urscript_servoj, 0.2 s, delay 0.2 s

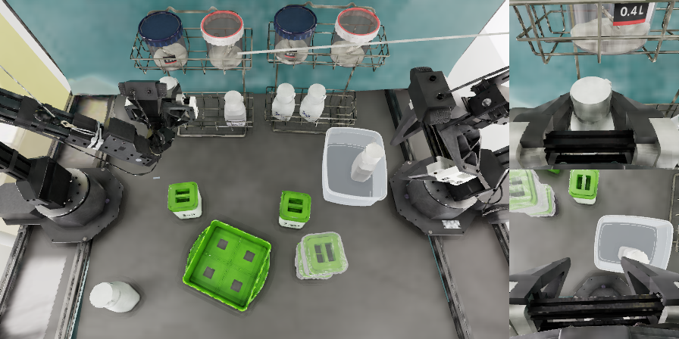R joints 12 -47 36 -5 77 12, -19 -260 269, 0 42 -91, 100 -1 -1, 62. L joints 6 -1 50 91 81 -136, 231 206 195, 99 -2 -12, -2 -100 -2, 38. Camera -258 -1 701, 45 0 -89, -2 -100 -1
servoj([0.2063, -0.8136, 0.6248, -0.0898, 1.3404, 0.2106]) # right
rq_move(3) # right
servoj([0.0996, -0.0213, 0.8721, 1.5889, 1.4122, -2.3818]) # left
rq_move(101) # left

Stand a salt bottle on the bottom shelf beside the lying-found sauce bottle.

rq_move(0) # right
servoj([0.1979, 0.0514, 0.8823, 1.6780, 1.3569, -2.4532]) # left
rq_move(146) # left
